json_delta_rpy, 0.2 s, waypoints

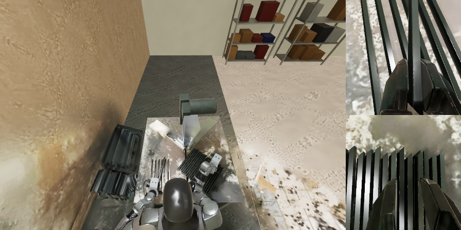R 322 -263 71, 44 -39 -81, -65 -76 1, 23. L 218 145 47, 76 -18 -63, -22 -97 1, 12. Camera -53 14 1055, 66 1 -75, -1 -100 -3

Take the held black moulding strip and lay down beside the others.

{"right": {"position": {"x": -7.0, "y": -17.0, "z": -24.7}, "rotation": {"roll": 0.6, "pitch": -0.3, "yaw": 0.2}}, "left": {"position": {"x": -5.2, "y": 63.6, "z": 3.4}, "rotation": {"roll": -0.4, "pitch": -2.5, "yaw": 10.8}, "grip": 0.01}}
